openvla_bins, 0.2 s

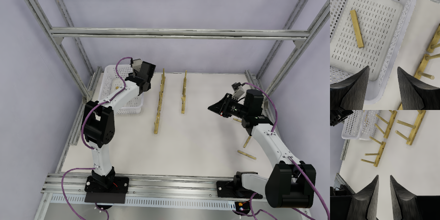R 220 -10 863, -64 -36 68, 69 13 71, 16. L -143 -131 998, -31 -28 91, 93 -28 23, 45. Camera 928, -1 -56 -83

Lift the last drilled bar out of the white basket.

128 128 128 128 128 128 46 113 129 139 128 123 122 135
